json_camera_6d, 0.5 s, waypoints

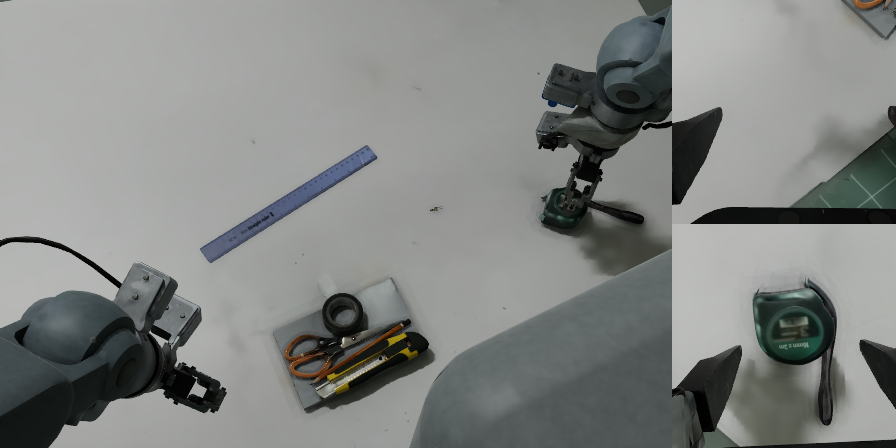R 349 -48 1225, 0 47 88, 37 -82 44, 79. L -180 180 982, 12 26 96, 89 39 -21, 101. Camera 1124, 0 -47 -88
{"right": {"position": [0.349, -0.048, 1.225], "rotation": [-0.929, -0.325, 0.174, 0.369, -0.820, 0.437], "gripper": 0.079}, "left": {"position": [-0.180, 0.180, 0.982], "rotation": [0.434, -0.882, 0.182, 0.893, 0.395, -0.215], "gripper": 0.101}}

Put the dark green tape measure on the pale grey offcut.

{"right": {"position": [0.347, -0.028, 1.258], "rotation": [-0.917, -0.351, 0.187, 0.398, -0.810, 0.430], "gripper": 0.080}, "left": {"position": [-0.180, 0.180, 0.982], "rotation": [0.435, -0.882, 0.181, 0.893, 0.396, -0.215], "gripper": 0.101}}
